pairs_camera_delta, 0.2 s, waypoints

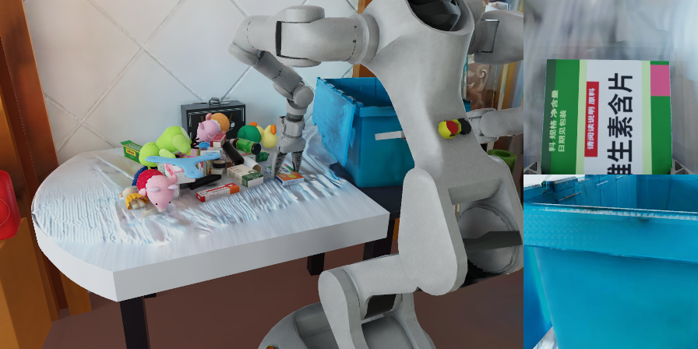R 433 -130 1357, -37 -1 93, 92 -13 36, 119. L 89 -6 1577, -10 80 59, 92 -15 37, 81. Camera 611, 1 -93 -38

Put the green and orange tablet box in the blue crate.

L: position x=+0 y=-11 z=-2 rotation rx=+0.2 ry=+0.1 rz=+0.0 grip=-9
